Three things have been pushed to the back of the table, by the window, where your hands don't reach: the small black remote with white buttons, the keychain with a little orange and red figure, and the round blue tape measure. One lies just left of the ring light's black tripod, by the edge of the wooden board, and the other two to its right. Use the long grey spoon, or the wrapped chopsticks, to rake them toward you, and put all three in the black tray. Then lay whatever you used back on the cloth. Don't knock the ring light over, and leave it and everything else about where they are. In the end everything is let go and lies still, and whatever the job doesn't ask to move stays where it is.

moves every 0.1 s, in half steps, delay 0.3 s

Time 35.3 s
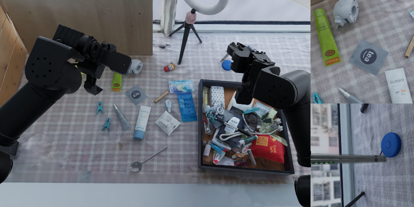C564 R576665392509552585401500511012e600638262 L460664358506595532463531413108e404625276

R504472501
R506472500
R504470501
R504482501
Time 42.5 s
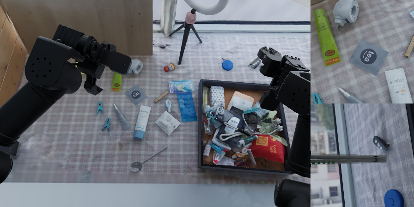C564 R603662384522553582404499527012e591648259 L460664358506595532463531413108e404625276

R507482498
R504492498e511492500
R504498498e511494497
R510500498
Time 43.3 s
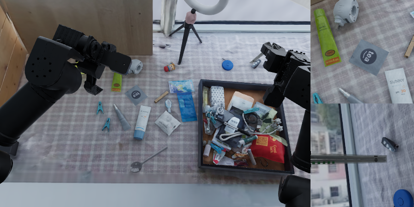C564 R603656384522553582404499527012e593645261 L460664358506595532463531413108e404625276

R507498498
R507500498
R507498498
R508500497
R508500497
R504498504500498497490e508494500
R501494520504492496490e521482501
R500494538507486493490e537470499
R508502544505482489490e549456497
R522514540504480484490e556450493
R541522530502480483490e558448488
R553528517499482483490e550452484
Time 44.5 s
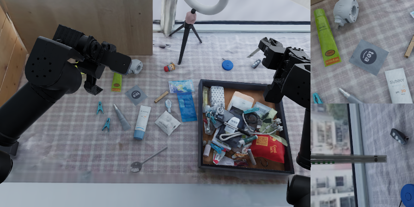C564 R601656390516549586402500518012e597642260 L460664358506595532463531413108e404625276

R557526504498488484490e541462486
R544518497498494487490e527476489
R525510496498498493490e513488493
R514502497
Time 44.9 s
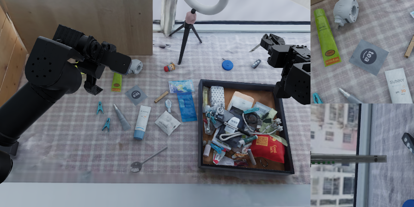C564 R606660397507546588400509504012e607633259 L460664358506595532463531413108e404625276

R511498497
R510496498
R510498498
R510498498
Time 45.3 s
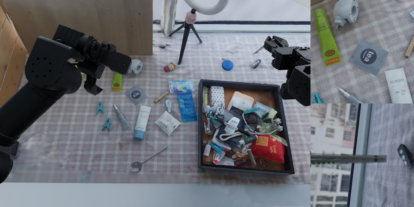C564 R609662396507546588401513501012e609631258 L460664358506595532463531413108e404625276

R508500497
R508498497
R508498497
R508498497
R508498497
R508498497
R507500498
hold
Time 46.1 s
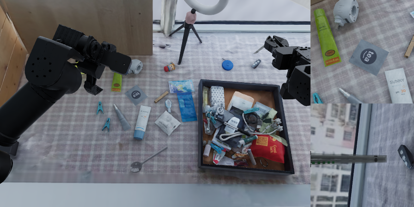C564 R609661396507546588401513501012e609630258 L460664358506595532463531413108e404625276

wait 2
R513506498
R523510499
R523512499
R513516498
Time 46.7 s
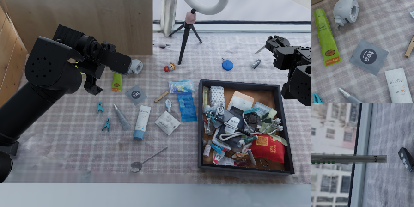C564 R610661396507546588401513501012e610630257 L460664358506595532463531413108e404625276

R506522500
R504524493
R500520489
R501512482499500501490
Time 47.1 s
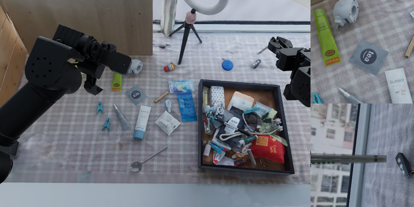C564 R614663396507546588401513502012e610630257 L460664358506595532463531413108e404625276

R505504474
R506500470499500501490
R505502469
R504500481499498501490
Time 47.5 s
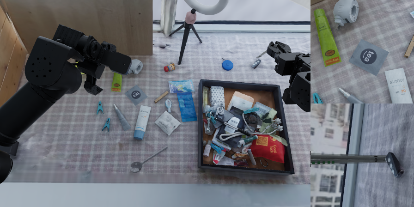C564 R614667394507547588401513502012e611631254 L460664358506595532463531413108e404625276

R502502480
R503500473497500503490
R504500479
R505498480497500500490
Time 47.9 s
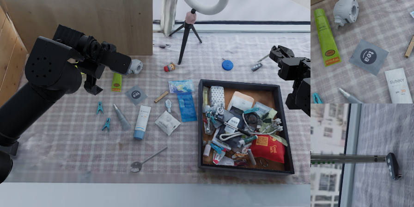C564 R615666389506547588401512501012e614631250 L460664358506595532463531413108e404625276

R505500474496498502490
R508500480
R508500480497500503490
R505498474496498504490
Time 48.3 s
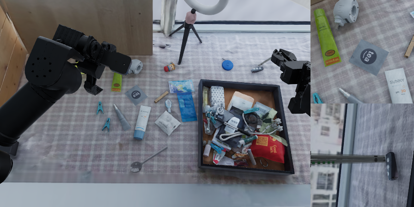C564 R615666384505549587401510500012e617631246 L460664358506595532463531413108e404625276

R506498479
R507498481496500502490
R504500479
R508496483499500501490
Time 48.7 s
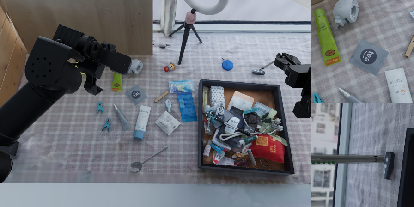C564 R617666379503551586400508499012e620629243 L460664358506595532463531413108e404625276

R504494493
R499488501
R497476506
R497470506
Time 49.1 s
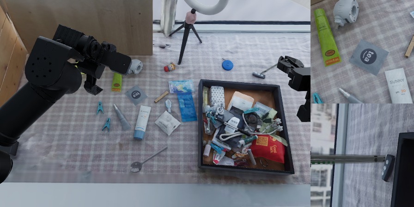C564 R618666376503553585400507499012e621627241 L460664358506595532463531413108e404625276

R499476504
R500476503
R500472500
R501470501
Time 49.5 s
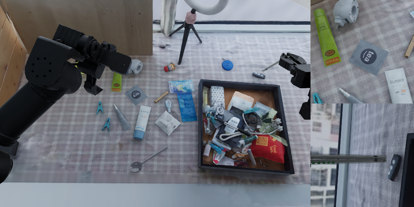C564 R618661377503553585400507499012e621626242 L460664358506595532463531413108e404625276

R500482503
R499492501
hold
hold
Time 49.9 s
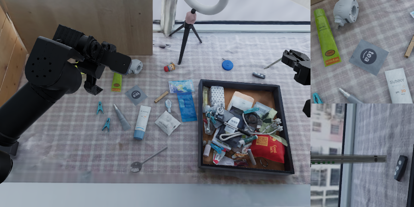C564 R618657377503553585400507499012e621625243 L460664358506595532463531413108e404625276

hold
R487498502500498503490e500502500
R455496513507496510490e496508502
R412492524515494519490e490520502
R372496525516492529490e483532503
R345494522518492539490e479540505
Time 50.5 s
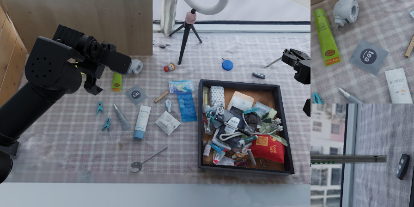C564 R616656378501552586400505499012e621625243 L460664358506595532463531413108e404625276

R338488515517496549490e475546504
R342490505513500556490e472550501
R358492496506506561490e469550498
R378500487498510564490e469550495
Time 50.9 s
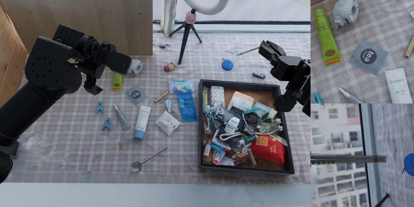C564 R591651383488538592402482495012e618631243 L460664358506595532463531413108e404625276

R398512480491514565490e467550491
R417526474485516560490e469546490
R433538472480514553490e471540487
R447540472479512546490e474534489
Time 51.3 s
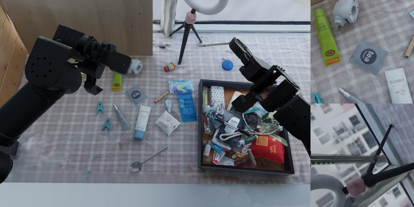C564 R566649382480528594419442500012e613640242 L460664358506595532463531413108e404625276

R461536477481510535490e480526489
R473526485489506520490e487516493
R484512493497502509490e494508497
R491504497
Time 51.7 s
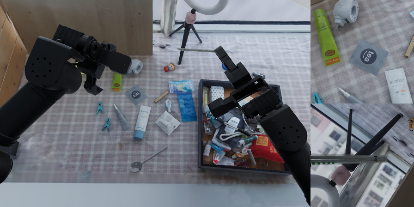C564 R555655377480533592445418517012e608647240 L460664358506595532463531413108e404625276

R494500500
R496500499
R496500499
R496500499
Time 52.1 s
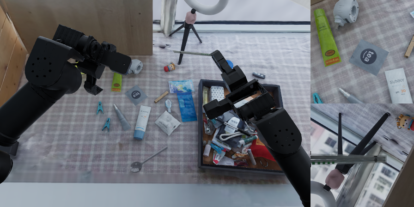C564 R553657376480535592450416521012e607648240 L460664358506595532463531413108e404625276

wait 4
R496498502499502504490e494504503
R486494503496504516490e489508506
R475488504492508529490e479514511
R463486504487512540490e468520514
R450488500480514553490e459526517
R438498496474514560490e451528520
R422510487468512563490e444528521
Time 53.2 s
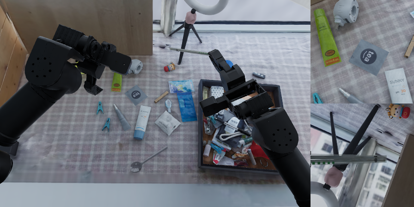C564 R550657376479536591465410527012e604651241 L460664358506595532463531413108e404625276

R404520473461508565490e441528522
R386528458454502564490e437524523
R372528446449498560490e436520525
R362524433449494554490e437518523
